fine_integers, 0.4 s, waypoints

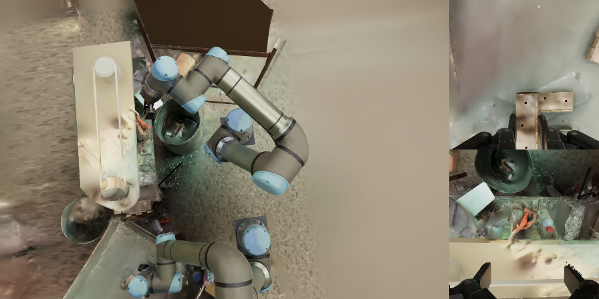R 375 -321 891, 45 4 -89, -1 100 4, 88. L 474 357 502, 0 0 -100, 87 -50 0, 28. Camera 112 84 2060, -2 -16 -99, -99 13 0
37526,-32075,89064,-9,26686,592,8756,47374,35693,50221,27159,15697,20,2761

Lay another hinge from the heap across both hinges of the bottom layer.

37526,-32075,89063,-8,26686,592,8760,47331,35644,49712,27195,15661,7,4100
